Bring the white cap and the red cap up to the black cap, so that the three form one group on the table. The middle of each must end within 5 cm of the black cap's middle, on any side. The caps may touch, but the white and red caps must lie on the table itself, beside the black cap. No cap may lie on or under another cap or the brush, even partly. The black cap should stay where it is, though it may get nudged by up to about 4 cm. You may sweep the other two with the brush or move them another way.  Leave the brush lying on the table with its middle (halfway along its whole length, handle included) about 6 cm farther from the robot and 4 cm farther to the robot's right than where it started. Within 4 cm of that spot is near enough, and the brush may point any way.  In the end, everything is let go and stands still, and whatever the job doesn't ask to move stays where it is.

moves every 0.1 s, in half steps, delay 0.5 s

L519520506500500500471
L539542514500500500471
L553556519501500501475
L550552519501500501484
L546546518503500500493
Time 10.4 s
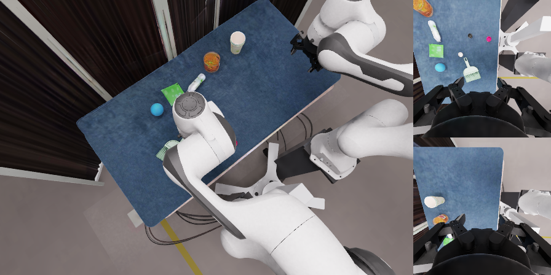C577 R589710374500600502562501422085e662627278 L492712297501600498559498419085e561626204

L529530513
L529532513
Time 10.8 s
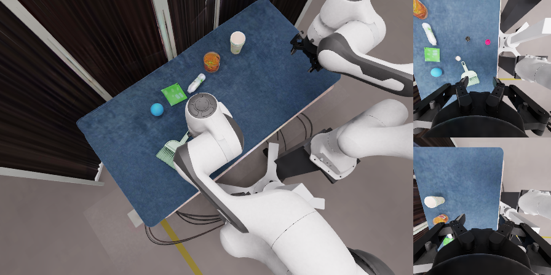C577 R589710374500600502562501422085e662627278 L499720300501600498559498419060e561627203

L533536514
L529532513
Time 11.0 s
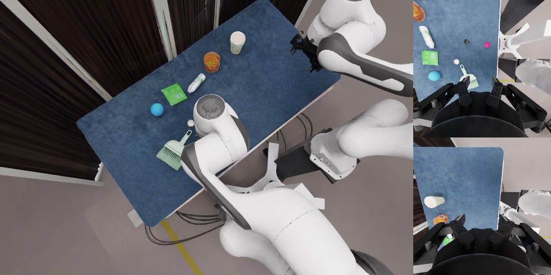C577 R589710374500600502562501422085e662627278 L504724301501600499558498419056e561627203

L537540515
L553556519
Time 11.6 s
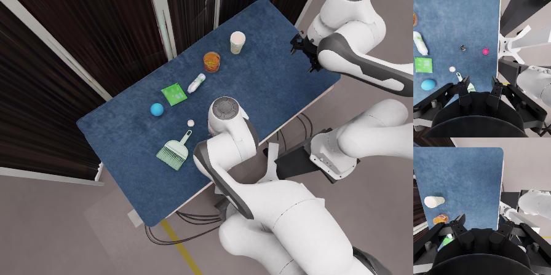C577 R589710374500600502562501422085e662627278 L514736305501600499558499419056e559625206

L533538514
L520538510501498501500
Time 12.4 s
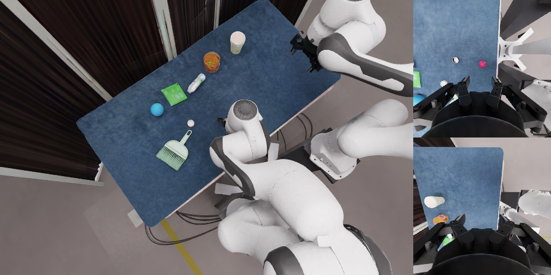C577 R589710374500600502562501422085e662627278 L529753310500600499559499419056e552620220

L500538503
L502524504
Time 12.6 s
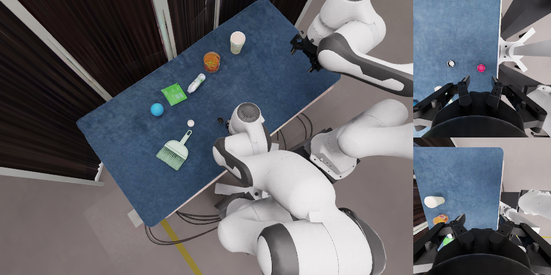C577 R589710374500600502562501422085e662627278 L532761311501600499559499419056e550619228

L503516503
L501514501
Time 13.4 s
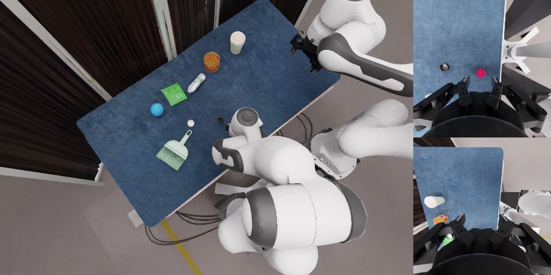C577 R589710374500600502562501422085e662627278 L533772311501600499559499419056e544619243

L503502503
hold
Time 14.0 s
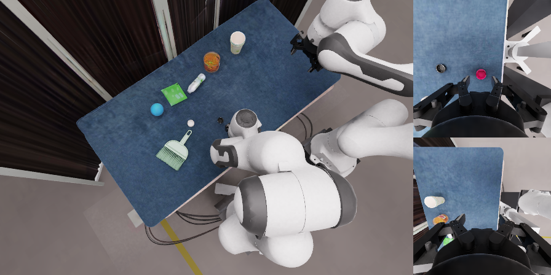C577 R589710374500600502562501422085e662627278 L533775312500600499559499419056e541620248

L500526500
L499530501
L499522501
L499514501
L500514500
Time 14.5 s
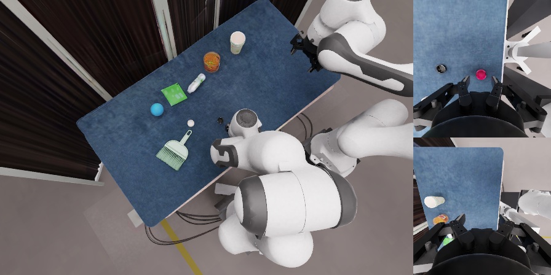C577 R589710374500600502562501422085e662627278 L533776312500600499559499419056e540620249

L500516503
L499516501
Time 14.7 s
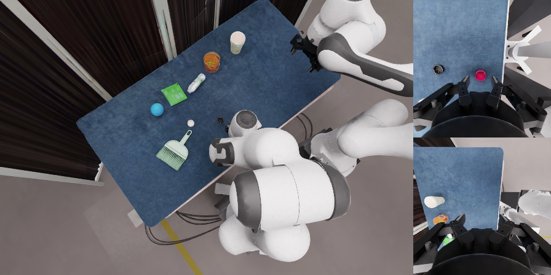C577 R589710374500600502562501422085e662627278 L533779311501600499559499419056e538621252

L501512501
L500508500501500501460
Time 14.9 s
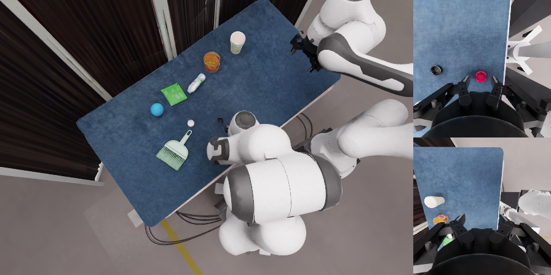C577 R589710374500600502562501422085e662627278 L533780312501600499559499419056e535622255

L500504503501500501460
L500502500500500500460
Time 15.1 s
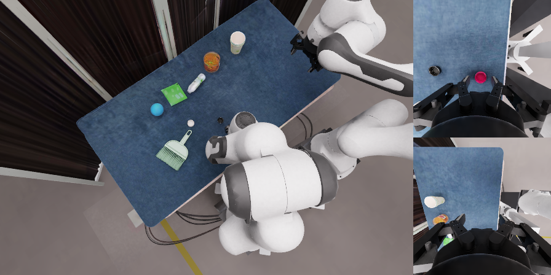C577 R589710374500600502562501422085e662627278 L533782311500600499559499419056e534623257

L500502500500500500460
L500500500500500500466
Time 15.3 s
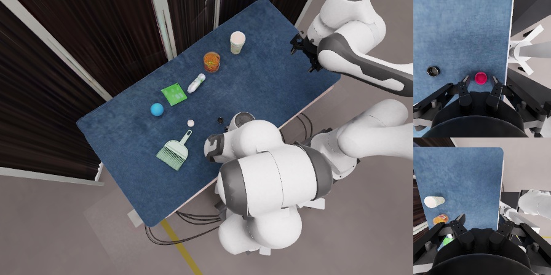C577 R589710374500600502562501422085e662627278 L533783312501600499559499419056e533624259

L500502500500500500470
L500502500500500500470
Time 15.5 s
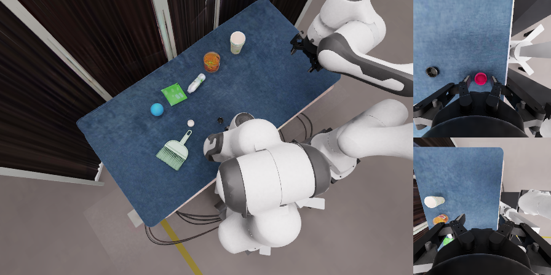C577 R589710374500600502562501422085e662627278 L533784312500600500559500419048e532624260

L499476501500500500470
L499452501
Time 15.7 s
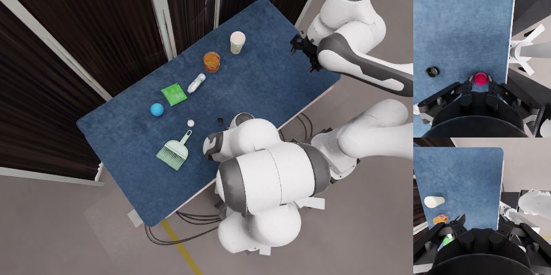C577 R589710374500600502562501422085e662627278 L533784312500600500559500419032e532624260

L493444523
L494458546
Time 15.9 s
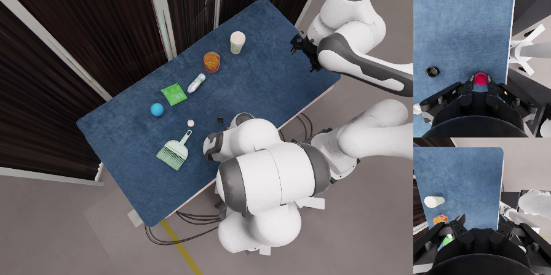C577 R589710374500600502562501422085e662627278 L533784312500600500559500419030e532624260

L492478553
L488492554
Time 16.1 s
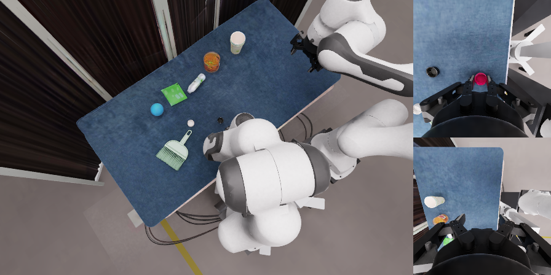C577 R589710374500600502562501422085e662627278 L533784312500600500559500419030e533624259

L488500557
L490502564
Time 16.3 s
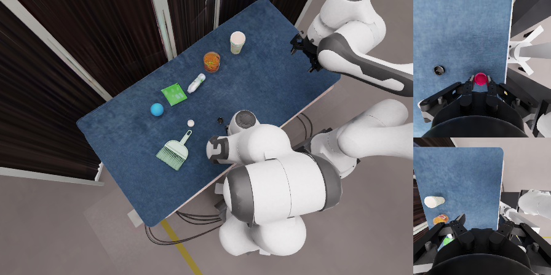C577 R589710374500600502562501422085e662627278 L532778313500600500559501419030e537622254

L487506564
L486506563
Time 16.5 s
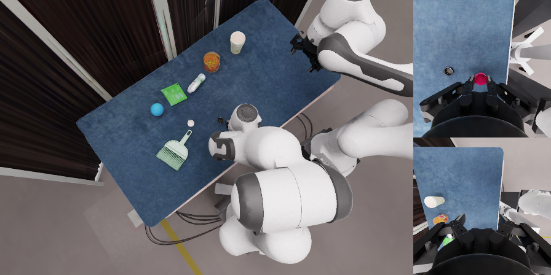C577 R589710374500600502562501422085e662627278 L532774319500600500559501419030e539621251

L489510560
L493506534
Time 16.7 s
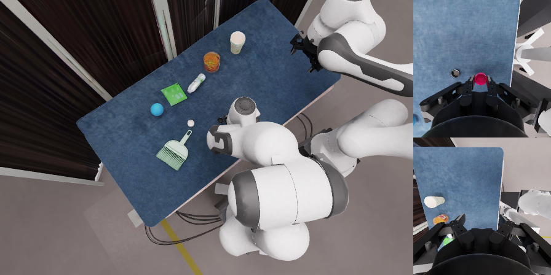C577 R589710374500600502562501422085e662627278 L531773324500600500559501419030e537622253

L497516519
L498524514
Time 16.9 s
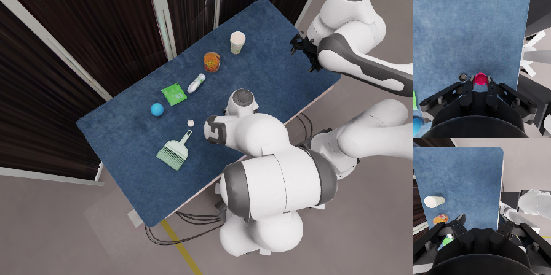C577 R589710374500600502562501422085e662627278 L529773331500600500559500419030e534623258

L497532521
L497526519
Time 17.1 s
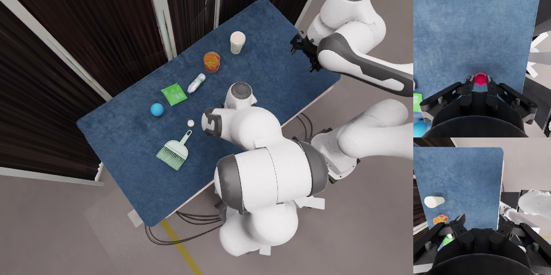C577 R589710374500600502562501422085e662627278 L528774338500600500559500419030e531625262

L496514513
L499512507
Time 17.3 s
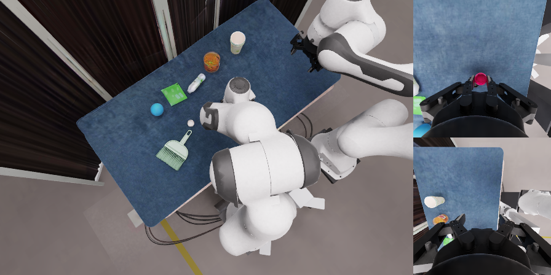C577 R589710374500600502562501422085e662627278 L527775341500600500559500419030e529627265

L500516503
L500518500
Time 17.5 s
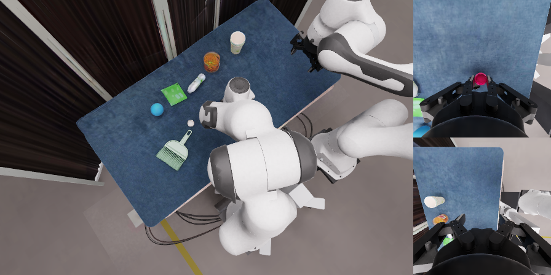C577 R589710374500600502562501422085e662627278 L527778342500600500559500419030e528628268

L499516501
L499512501
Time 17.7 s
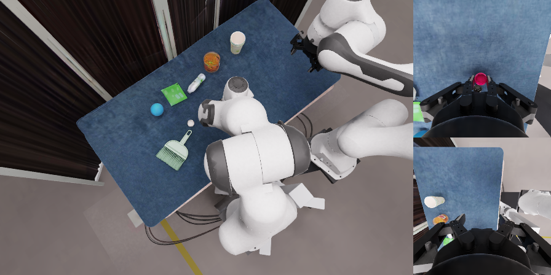C577 R589710374500600502562501422085e662627278 L527780344500600500559500419030e526630271

L499508501500500500518
L500506500500500500518
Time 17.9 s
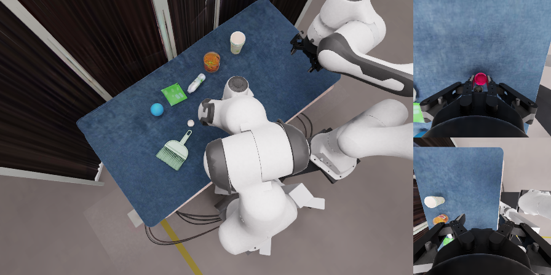C577 R589710374500600502562501422085e662627278 L527781344500600500559500419030e526631272

L499502501500500500518
L499502501500500500512
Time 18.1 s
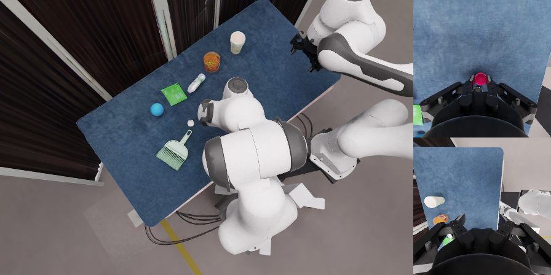C577 R589710374500600502562501422085e662627278 L527783344500600500559500419030e525631273

hold
hold
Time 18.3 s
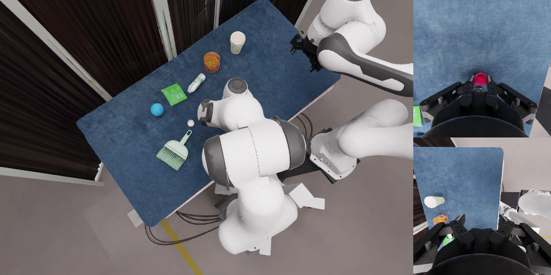C577 R589710374500600502562501422085e662627278 L527784344500600500559500419030e525632274

hold
hold
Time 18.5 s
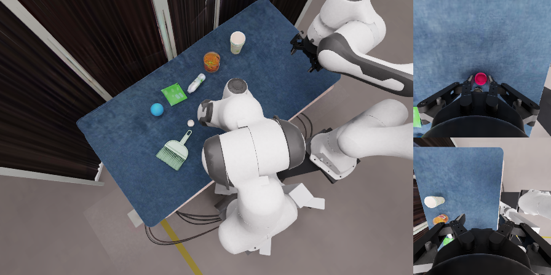C577 R589710374500600502562501422085e662627278 L527784344500600500559500419041e525632274

hold
hold
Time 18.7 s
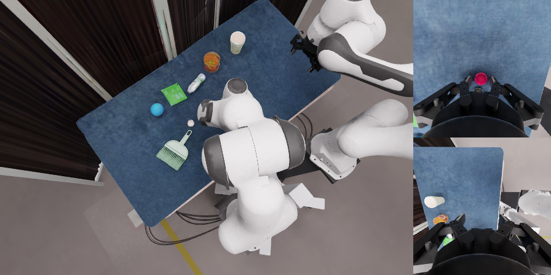C577 R589710374500600502562501422085e662627278 L527784344500600500559500419048e525632274

L500474500
L497446500
L470442491500496500508
L445460483500490500508
L440484483500490497505
L443494488499492499500
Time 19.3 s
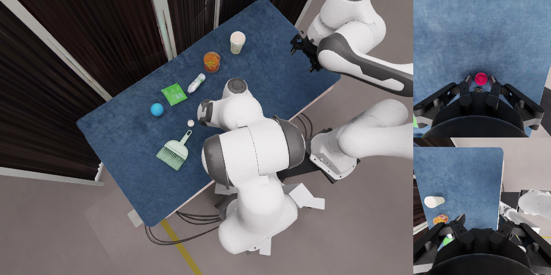C577 R589710374500600502562501422085e662627278 L527784345500600500559500419048e525632273

L443498488500490500500
L433504487500488500500
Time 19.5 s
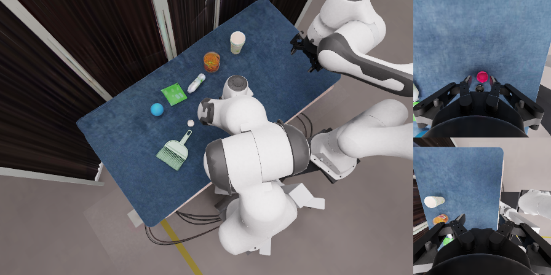C577 R589710374500600502562501422085e662627278 L526778345500600500560500420050e526629270

L430508488500488500500
L434508489499488499500
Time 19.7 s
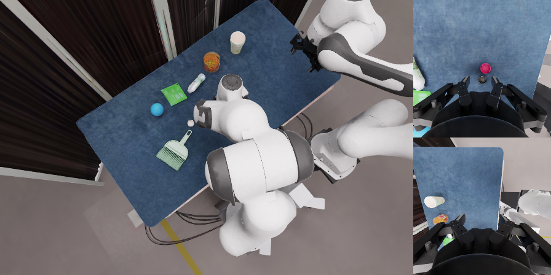C577 R589710374500600502562501422085e662627278 L519775343500600500563500422056e526627266

L440506491500488500500
L463504493500494500500
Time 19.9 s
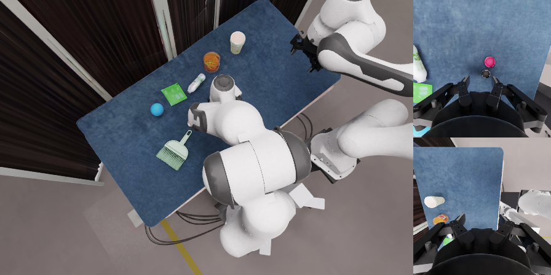C577 R589710374500600502562501422085e662627278 L513774342500600500565500424056e525627265

L470504494500496500500
L471504496500494500500
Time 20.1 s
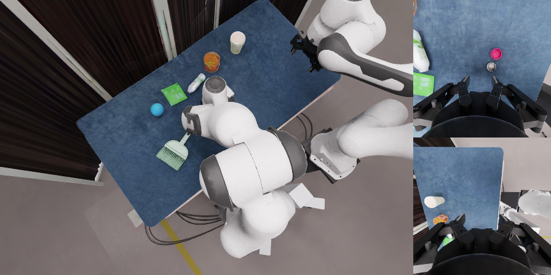C577 R589710374500600502562501422085e662627278 L505775341500600500569500428056e523628265

L460504493500494500500
L470504494500496497500
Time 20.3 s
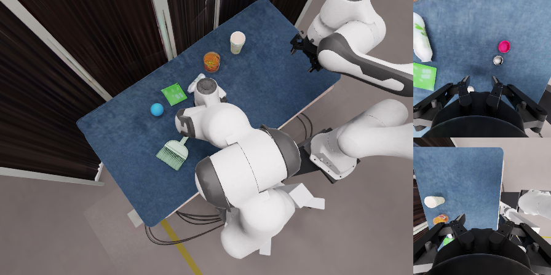C577 R589710374500600502562501422085e662627278 L498775340500600500572500431056e520628265

L480502498
L487500499
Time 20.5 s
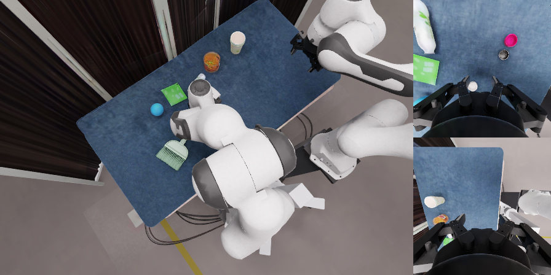C577 R589710374500600502562501422085e662627278 L494776339500600500574500432056e519629265

L490500499500498500500
L491500498
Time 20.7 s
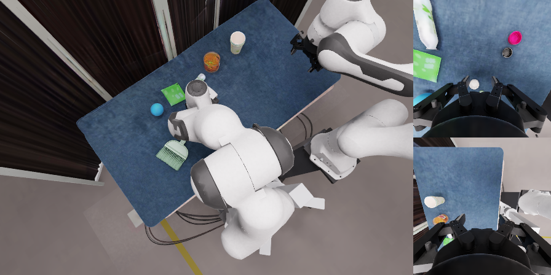C577 R589710374500600502562501422085e662627278 L490776338500600500575500434056e518629265

L487502496500496500500
L486502498
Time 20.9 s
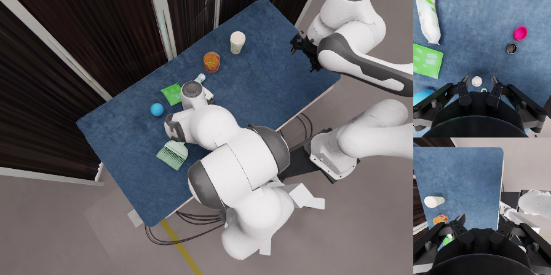C577 R589710374500600502562501422085e662627278 L487777338500600500576500435056e516630265

L486502498
L492500500
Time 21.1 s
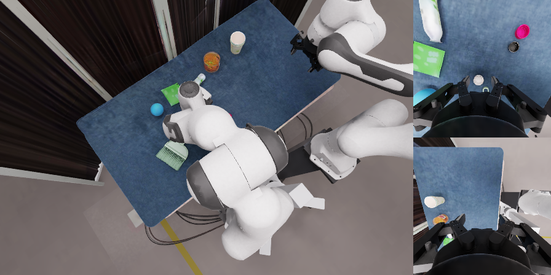C577 R589710374500600502562501422085e662627278 L486777338500600500576500435056e516630265

hold
hold
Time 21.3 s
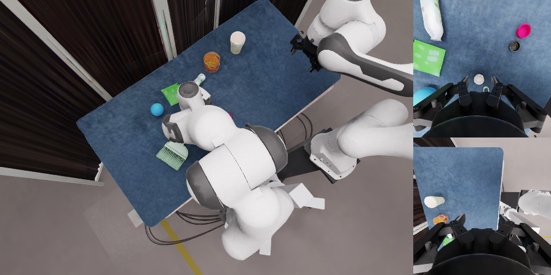C577 R589710374500600502562501422085e662627278 L485777337500600500577500436056e515630265

hold
hold
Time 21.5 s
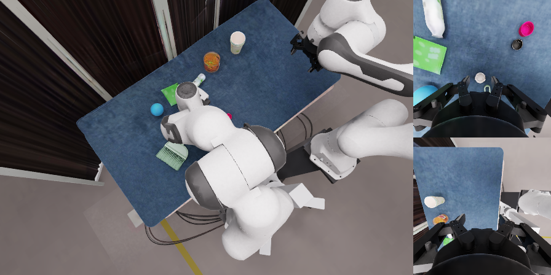C577 R589710374500600502562501422085e662627278 L483777337500600500578500437056e515630265

L500512494
L498520493
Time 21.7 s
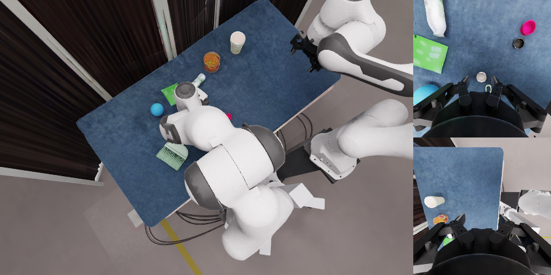C577 R589710374500600502562501422085e662627278 L482777337500600500578500437056e515630266

L495524493
L497518494
L498512496
L500512500
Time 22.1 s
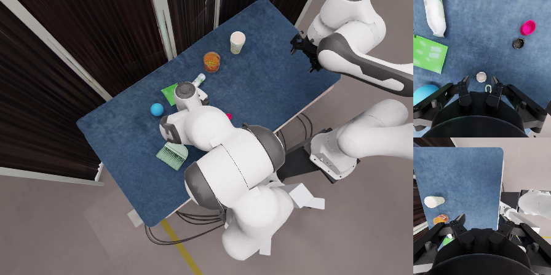C577 R589710374500600502562501422085e662627278 L482777337500600500578500437056e514631266

L500514500
L500516500
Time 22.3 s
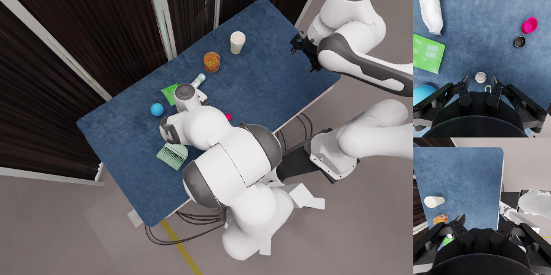C577 R589710374500600502562501422085e662627278 L482780336501600500578499437056e513632267

L497510500500498500460
L497504500500498500460
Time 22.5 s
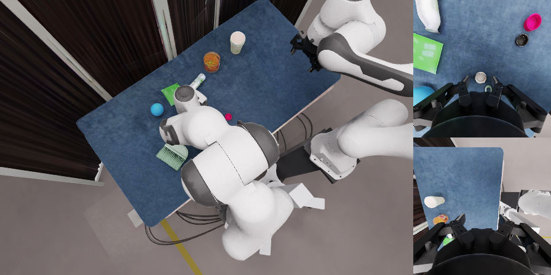C577 R589710374500600502562501422085e662627278 L482781336501600500578499437056e512632268

L499500501500500503460
L501500499499500501460
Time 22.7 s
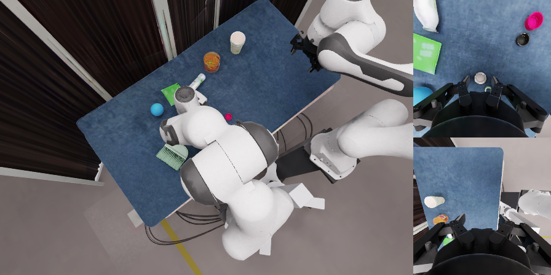C577 R589710374500600502562501422085e662627278 L482783336501600500578499437056e512633268

L501500499500500500465
L500500497500500500471
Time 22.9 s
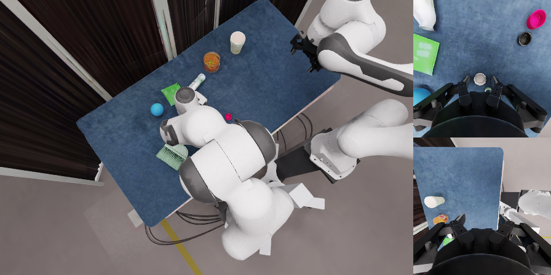C577 R589710374500600502562501422085e662627278 L482784336501600500578499437055e511634269

L500500497500500500471
L501500499500500500471
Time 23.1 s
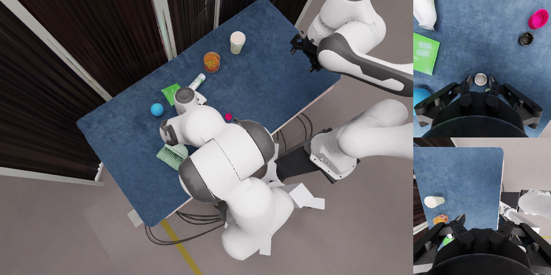C577 R589710374500600502562501422085e662627278 L482785336501600500578499437039e511634270

hold
L504472498
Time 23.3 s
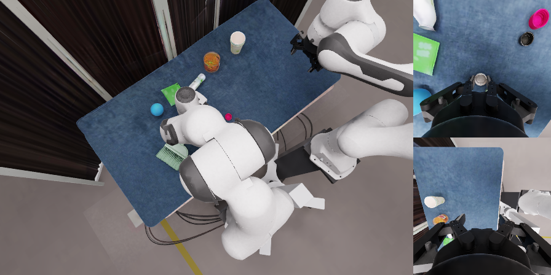C577 R589710374500600502562501422085e662627278 L482785336500600500578500437029e511634270

L507446498
L532442494
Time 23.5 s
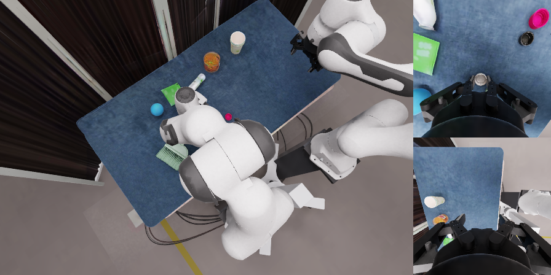C577 R589710374500600502562501422085e662627278 L482785336500600500578500437029e511634270

L558462490
L569482493
L566490496
L565494494
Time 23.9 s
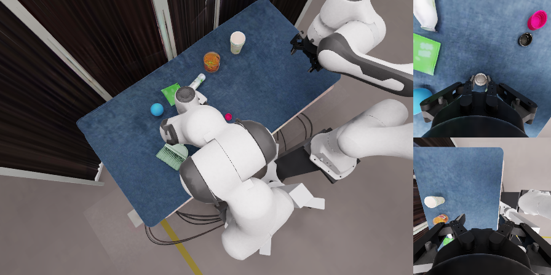C577 R589710374500600502562501422085e662627278 L482782336500600500578500437029e513633268

L570504491
L542502495
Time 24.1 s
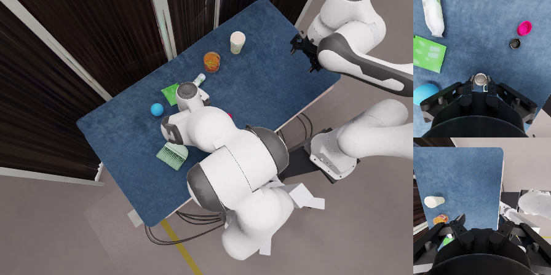C577 R589710374500600502562501422085e662627278 L486776336500600500578500437029e517629264

L524512495
L520522496
